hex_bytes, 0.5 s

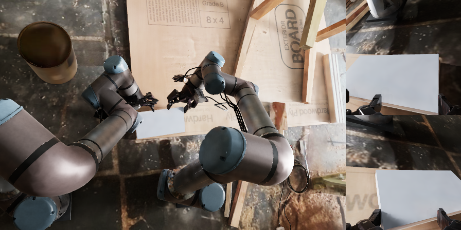R 321 1070 191, -32 76 -56, -94 -34 9, 88. L 171 1069 166, 47 77 -43, -87 34 -35, 88. Camera 1136, 27 95 15, 96 -28 0

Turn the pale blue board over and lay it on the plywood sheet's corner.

8107B98467E27BE8340007E87F88477DE81085700D
